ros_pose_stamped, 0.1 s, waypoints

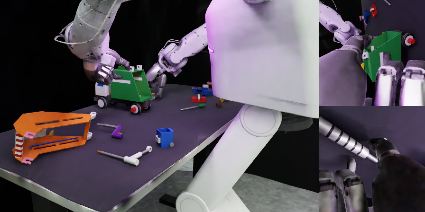R 559 -187 18, 0 1 -100, -100 -1 0, 39, tips -42 -71 201, -39 -119 200, -18 -75 99, 1 -78 91, 19 -87 80. L 434 159 183, -39 -81 -44, 74 2 -67, 34, tips -45 74 198, -43 117 198, -17 75 101, 3 76 93, 21 82 84. Camera -227 922 338, 54 -80 -26, -83 -56 0
right_pose: {position: {x: 0.5594, y: -0.1874, z: 0.0177}, orientation: {x: -0.711, y: 0.703, z: 0.003, w: 0.002}}
right_gripper: {position: 0.0391}
right_thumb: {thumb_x: -0.0416, thumb_y: -0.0709, thumb_z: 0.2009}
right_index: {index_x: -0.0389, index_y: -0.1190, index_z: 0.1998}
right_middle: {middle_x: -0.0175, middle_y: -0.0748, middle_z: 0.0992}
right_ring: {ring_x: 0.0011, ring_y: -0.0785, ring_z: 0.0906}
right_little: {little_x: 0.0193, little_y: -0.0868, little_z: 0.0800}
left_pose: {position: {x: 0.4337, y: 0.1585, z: 0.1833}, orientation: {x: 0.468, y: 0.709, z: -0.522, w: 0.072}}
left_gripper: {position: 0.0339}
left_thumb: {thumb_x: -0.0451, thumb_y: 0.0744, thumb_z: 0.1977}
left_index: {index_x: -0.0430, index_y: 0.1166, index_z: 0.1981}
left_middle: {middle_x: -0.0166, middle_y: 0.0747, middle_z: 0.1007}
left_ring: {ring_x: 0.0028, ring_y: 0.0756, ring_z: 0.0927}
left_little: {little_x: 0.0206, little_y: 0.0825, little_z: 0.0841}

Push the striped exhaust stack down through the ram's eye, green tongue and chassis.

right_pose: {position: {x: 0.5593, y: -0.1874, z: 0.0157}, orientation: {x: -0.711, y: 0.703, z: 0.006, w: 0.000}}
right_gripper: {position: 0.0398}
right_index: {index_x: -0.0389, index_y: -0.1191, index_z: 0.1998}
left_pose: {position: {x: 0.4338, y: 0.1576, z: 0.1832}, orientation: {x: 0.469, y: 0.709, z: -0.522, w: 0.072}}
left_gripper: {position: 0.0364}
left_thumb: {thumb_x: -0.0446, thumb_y: 0.0755, thumb_z: 0.1974}
left_index: {index_x: -0.0427, index_y: 0.1156, index_z: 0.1978}
